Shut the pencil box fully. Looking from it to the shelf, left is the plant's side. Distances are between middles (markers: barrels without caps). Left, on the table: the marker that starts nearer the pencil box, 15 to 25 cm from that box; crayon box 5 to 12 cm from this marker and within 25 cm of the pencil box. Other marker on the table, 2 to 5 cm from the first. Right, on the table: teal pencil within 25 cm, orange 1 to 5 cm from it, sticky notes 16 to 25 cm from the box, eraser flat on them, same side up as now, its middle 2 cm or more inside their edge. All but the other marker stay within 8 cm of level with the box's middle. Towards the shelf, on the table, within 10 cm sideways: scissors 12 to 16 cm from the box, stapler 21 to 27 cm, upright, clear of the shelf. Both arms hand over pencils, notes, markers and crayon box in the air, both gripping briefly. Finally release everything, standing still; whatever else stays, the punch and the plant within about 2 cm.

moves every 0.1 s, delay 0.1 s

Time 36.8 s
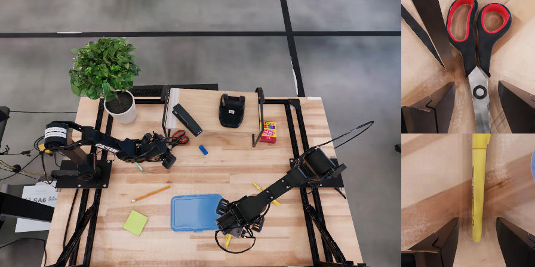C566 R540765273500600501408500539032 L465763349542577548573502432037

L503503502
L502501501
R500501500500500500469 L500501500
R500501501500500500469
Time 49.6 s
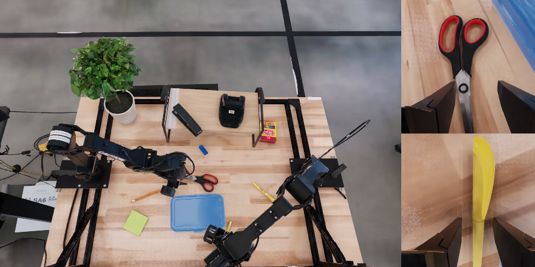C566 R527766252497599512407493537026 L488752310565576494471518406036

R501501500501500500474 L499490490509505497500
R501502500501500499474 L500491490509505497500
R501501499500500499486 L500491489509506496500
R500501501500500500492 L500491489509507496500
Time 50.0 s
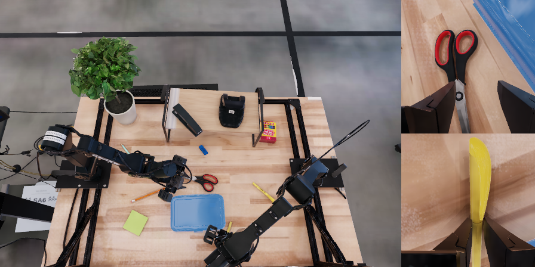C566 R527766252497599512407493537009 L488749306568573498465531412036

R500501500500500500492 L500490490510506497500
R500500500500500500492 L500492491508505497500
L500494493505503498500
R500498500 L500493492506504497496
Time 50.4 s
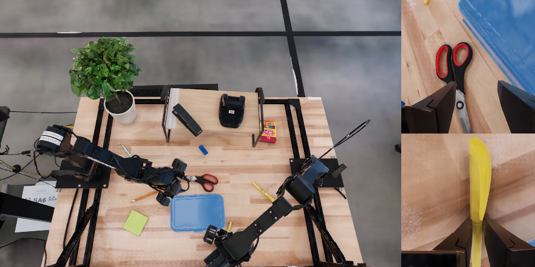C566 R527766252497599512407493537009 L488746302571570501459542419036

R500496501 L500492490509506497500
R501492499 L500492489510507496500
R502487498500499501492 L500492488510507496500
R501485498 L500492488510506496500
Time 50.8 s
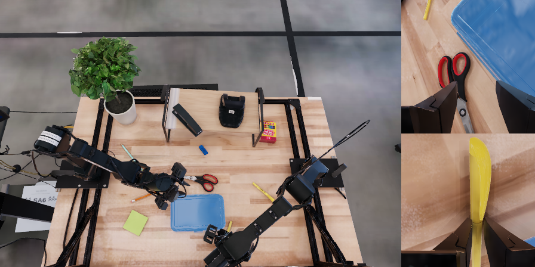C566 R528765252498599512407494537009 L488743298574567502454553428033

R500484496500499503492 L500492487510506496500
R500484496500500504492 L500492487510507496500
R501484496500499504492 L500492487509507496500
R500483497500499504492 L501493487510506496500
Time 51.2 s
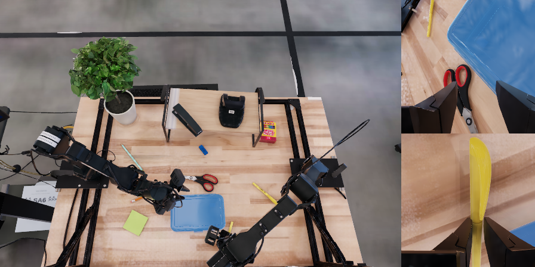C566 R528759250494599512407490535009 L488740292578562504451566443033

R498484498501498505492 L501494487510506496500
R497484498501498506492 L501494487510507496500
R495484498501498507492 L500494488510506497500
R494484499501498508492 L500493486510506496500
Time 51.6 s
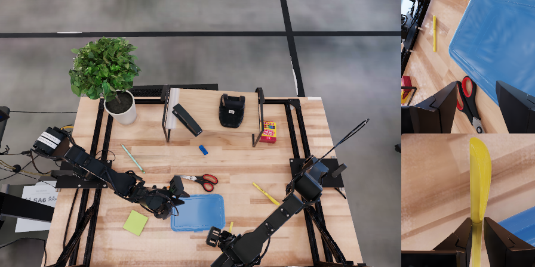C566 R527754250488598514407484534009 L488738287581558505450574455033

R492485499501497508492 L500493486509506496500
R491487501501497509492 L500494487509507496500
R489488501501497510492 L500494487510507497500
R488489502502497510492 L500494487510507497500
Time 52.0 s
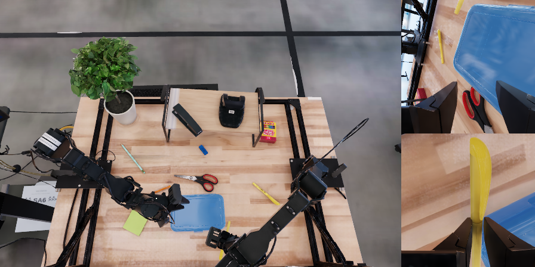C566 R524749250476596515409473530009 L488735282585553504451581470033

R487489502502496510492 L500494487510506496500
R487490502502496510492 L501494486510506496500
R487491502501497510492 L501493486510506496500
R487492503501497510492 L500493488509506496500
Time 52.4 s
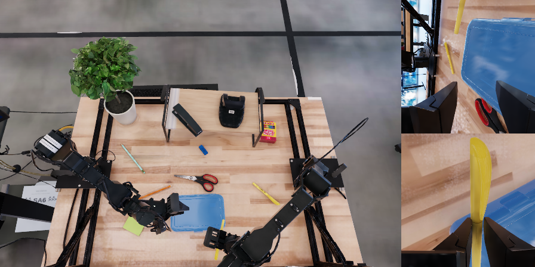C566 R519746251463591516412460525009 L488733276587548504453587486033

R486492503502496510492 L500494489508506496500
R485494504502496510492 L500496492506504498500
R485493503502496511492 L500498495504502499500
R486493503502496511492 L500499497502501499500
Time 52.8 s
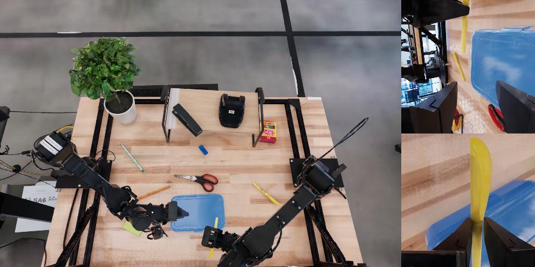C566 R513744253449584516418446518009 L488731272590544502456590499033

R485493504502497511492 L500499498
R486494503502497511492
R486493503501496511492
R491495502501498507492
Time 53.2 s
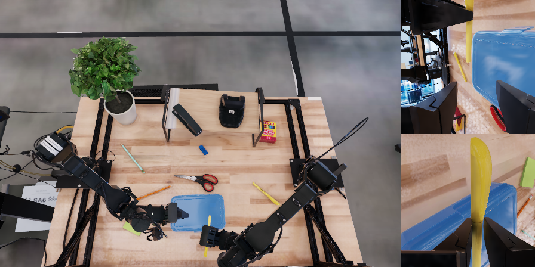C566 R508742254437576516425436513009 L488731272590544502456590500033

R492496502501498506492
R491494501501497508492
R490495501501497509492
R490494501501497508492
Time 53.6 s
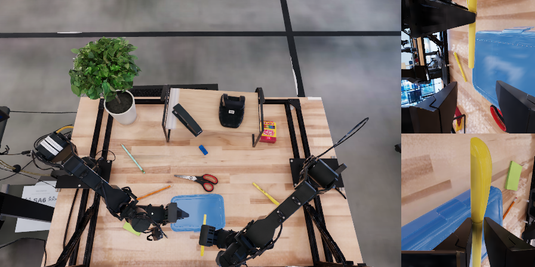C566 R504741255430569514431428509009 L488731272590544502456590500033

R494496502501499505492
R495496502501499505492
R494496502501498506492
R493496500500498506492
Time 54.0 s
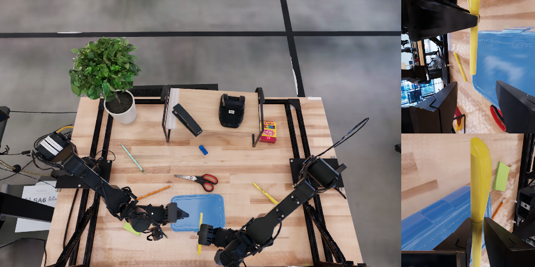C566 R501740255423563513438422506009 L488731272590544502456590500033

R494495500501498505492
R494495501501498505492
R495495500501498505492
R496496501500499504492
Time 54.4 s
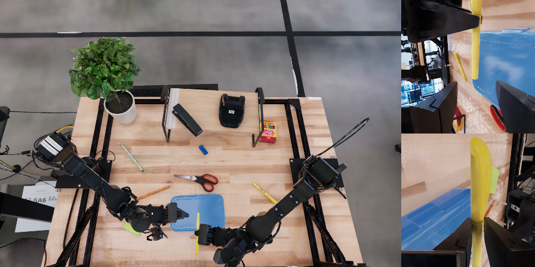C566 R499739256419558512442419503009 L488731272590544502456590500033

R497496500500499503492
R497496501500499503492
R496496500501499503492
R496496500501499504492
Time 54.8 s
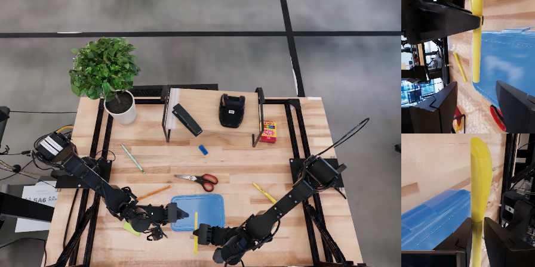C566 R497738256417555511445416502009 L488731272590544502456590500033

R496495500500499504492
R497496500500499504492
R496496500500499504492
R497497500500499503492
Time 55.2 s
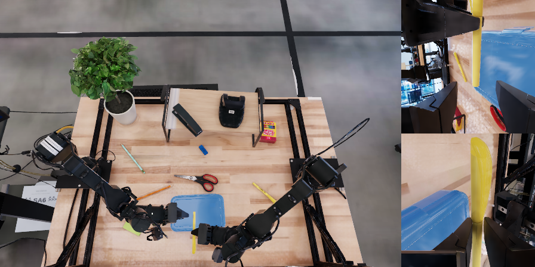C566 R496737256414550511449414501009 L488731272590544502456590500033

R497497500501499502492
R497497501501499503492
R497496500500499503492
R498497500
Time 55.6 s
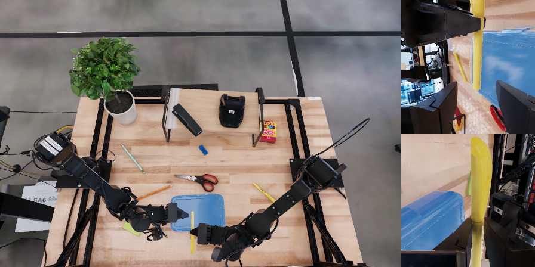C566 R495737257412547510453412499009 L488731272590544502456590500033

R499497500
hold
R500498499
R500498500
R500498499
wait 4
L501501500
L503502500
L506503501
L509505501501500499500
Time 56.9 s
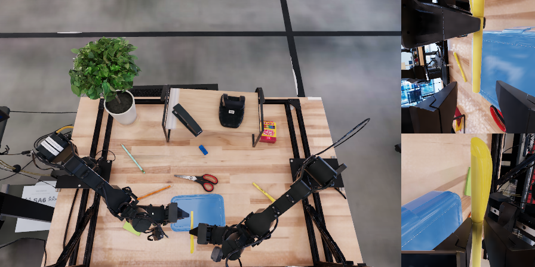C566 R494737257412546510453412499009 L489732272590544502456590500033

L510506501
L511506501
L510505500
L509504500
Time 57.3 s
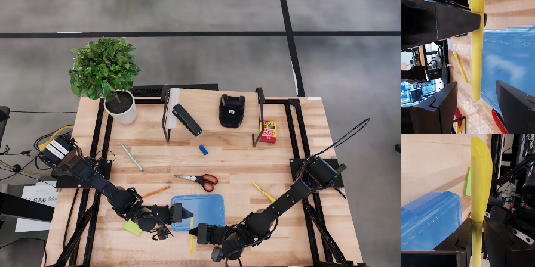C566 R494737257412546510453412499009 L494734272590543503457590500033

L506503500
L504502500
L502501501
L501500500
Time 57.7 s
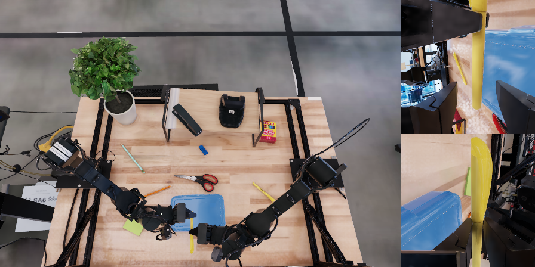C566 R494737257412546510453412499009 L495735272590543502457590500033

L501500500500500500467
L500500500500500500467
L500500501501500500480
L500500500500500500493
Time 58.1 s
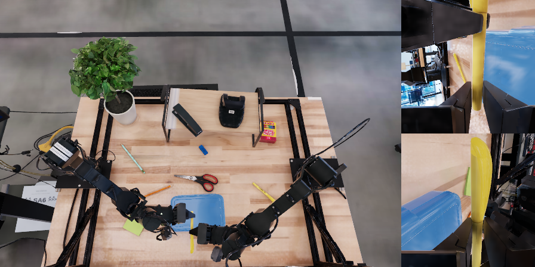C566 R494736257412546510453412499009 L495735272590543502457590501008

L500500500500500500493
L500500500500500500493
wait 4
R500500500500500500524
R500500500500500500524
R501501499500499500519
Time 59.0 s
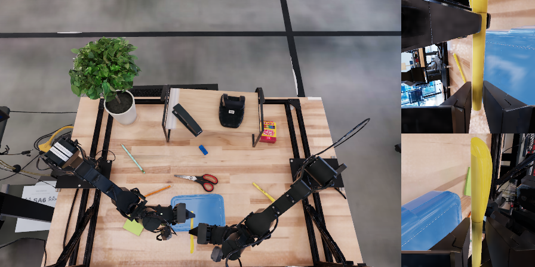C566 R494736257412546510453412499021 L495735272590543502457590501008

hold
hold
hold
hold
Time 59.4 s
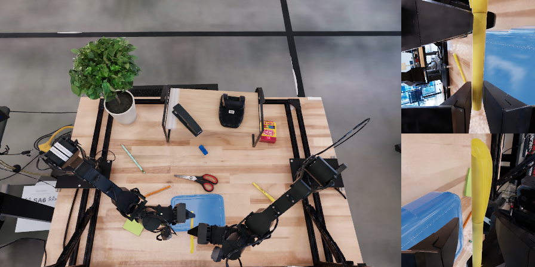C566 R494736257412546509453411499032 L495735272590543502457590501008

R501499500
R503498500
R508497499 L498500500
R510496500 L496499501
R511495499 L492499501499499501493
R511495499 L489499501497498501493
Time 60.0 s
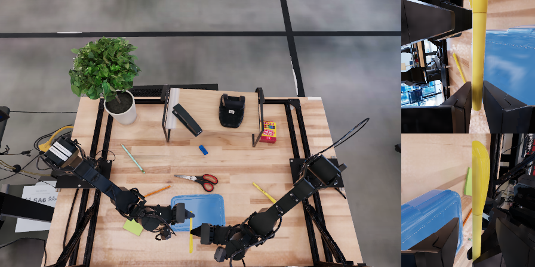C566 R497735256412546509454411499032 L494735272590543502457590501008

R508496500 L487499503494497503493
R505499500 L486499504492496505493
R503499500 L486499504491496505493
L487499505490495505493
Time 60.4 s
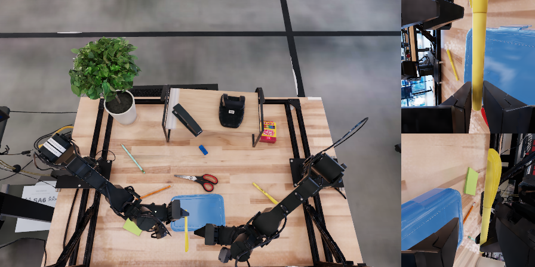C566 R500733256412546509454411499032 L489735273588548503453588492008

L487499505489494506493
L486499505487493508493
L486498504486492508493
L487497504486491508493
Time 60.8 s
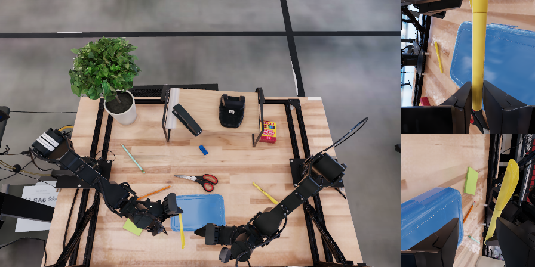C566 R500733256412546509454411499032 L484734275583556502446580474008

L487498504486490509493
L487497505486489509493
L487498505486489509493
L488498506486488509493
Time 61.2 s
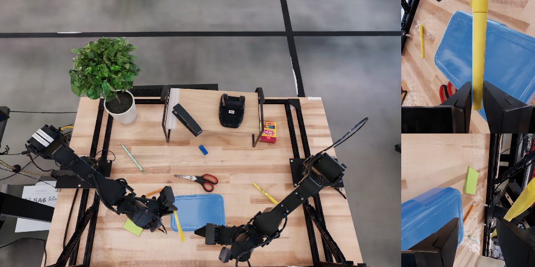C566 R500733256412546509454411499032 L478733277575566502443566451008

L488498505487488509493
L488497505487487509493
L488498505488487509493
L489497505488487510493
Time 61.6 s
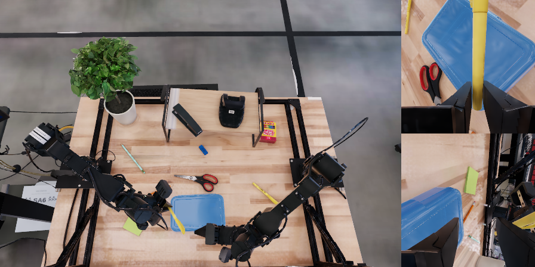C566 R500733256412546509454411499032 L474732280566575502446549431008

L489498505488486510493
L489498505489485509493
L489499505490485509493
L489499505491485509493
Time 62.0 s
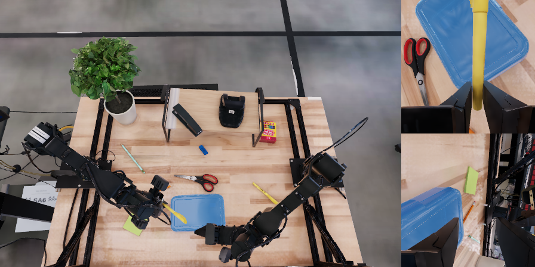C566 R500733256412546509454411499032 L469731282555584502457530415008

L489499505490485509493
L489501504491485510493
L489502505492484510493
L489502505493483509493
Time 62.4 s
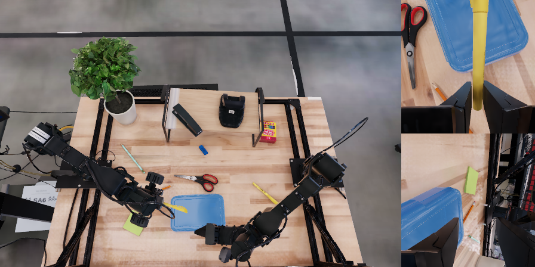C566 R500733256412546509454411499032 L465731284543590501473514405008

L489504504493483509493
L490505504493483510493
L490505503494483510493
L490507503495484509493
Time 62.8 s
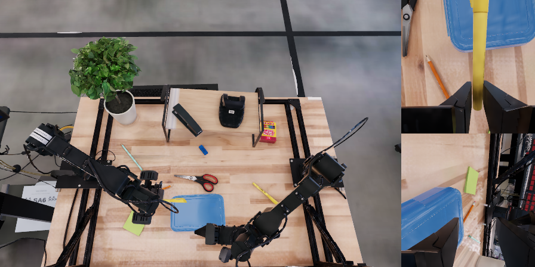C566 R500733256412546509454411499032 L461733286530595502496503400008

L490509503496484508493
L491510502496485508493
L491511501497486508493
L492512501498487507493
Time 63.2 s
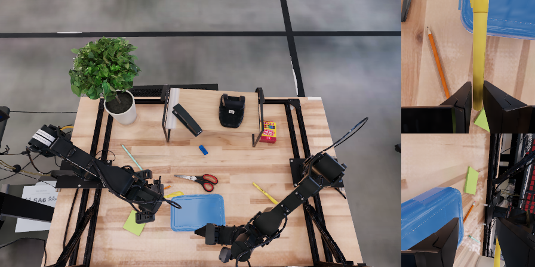C566 R500733256412546509454411499032 L457737287519598502517499402008

L493513500498488506493
L494513500498489506493
L494513500499491505493
L495514500499492504493
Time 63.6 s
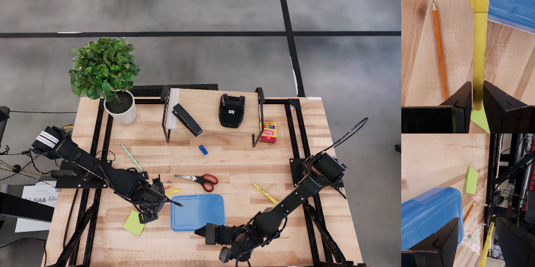C566 R500733256412546509454411499032 L454742287510599502533498406008

L496515499500493504493
L496515499500492504493
L496513499500493503493
L497513499499495503493
